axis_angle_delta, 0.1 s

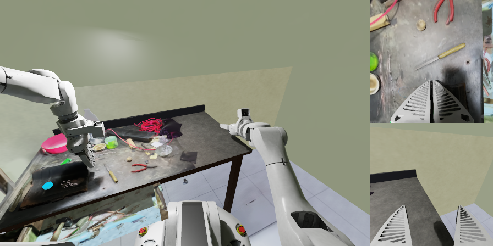R 515 -245 94, 91 -2 -42, -2 -100 1, 119. L 250 443 51, 5 1 -100, -96 -29 -5, 2. Base. Camera -239 23 527, 88 1 -48, 0 -100 -1

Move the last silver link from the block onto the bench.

right position: 0.0 0.0 0.0; rotation: 0.01 1.00 -0.02 0.1
left position: 1.9 0.1 -0.1; rotation: 0.52 -0.47 0.71 0.8; gripper: 0.0
base: 0.0 0.0 0.0
